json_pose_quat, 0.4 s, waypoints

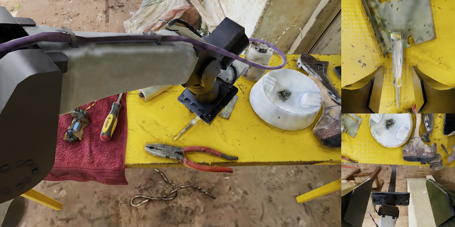R 276 -350 301, 47 2 -88, 2 -100 -1, 87. L 330 -85 17, 28 -33 -90, -75 -67 1, 45. Camera 37 17 479, 54 -5 -84, -5 -100 3
{"right": {"position": [0.276, -0.350, 0.301], "rotation": [0.006, -0.970, -0.010, -0.241], "gripper": 0.087}, "left": {"position": [0.330, -0.085, 0.017], "rotation": [0.094, 0.891, -0.397, 0.199], "gripper": 0.045}}

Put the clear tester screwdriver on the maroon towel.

{"right": {"position": [0.276, -0.350, 0.302]}, "left": {"position": [0.329, -0.082, 0.017], "rotation": [0.088, 0.895, -0.391, 0.195], "gripper": 0.000}}
